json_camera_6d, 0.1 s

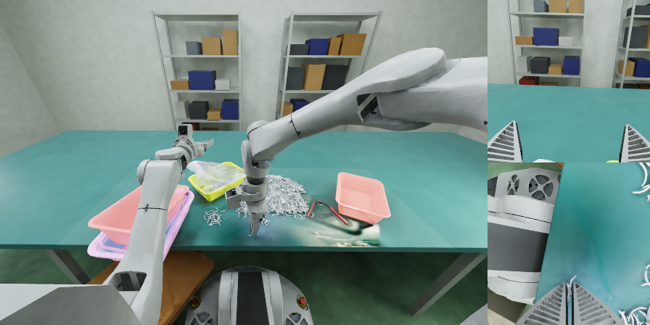R 35 260 670, 0 87 50, -21 -49 85, 5. L -207 -96 817, -1 -30 95, 100 0 1, 118. Base. Camera 586, 0 -87 -50
{"right": {"position": [0.035, 0.260, 0.670], "rotation": [-0.977, 0.105, -0.186, -0.214, -0.487, 0.847], "gripper": 0.005}, "left": {"position": [-0.207, -0.096, 0.817], "rotation": [-0.001, -0.953, -0.302, 1.000, -0.003, 0.006], "gripper": 0.118}, "base": [0.000, 0.000, 0.000]}

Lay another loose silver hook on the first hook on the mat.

{"right": {"position": [0.032, 0.264, 0.671], "rotation": [-0.985, 0.082, -0.149, -0.171, -0.491, 0.854], "gripper": 0.001}, "left": {"position": [-0.207, -0.096, 0.817], "rotation": [-0.001, -0.954, -0.301, 1.000, -0.003, 0.006], "gripper": 0.118}, "base": [0.000, 0.000, 0.000]}
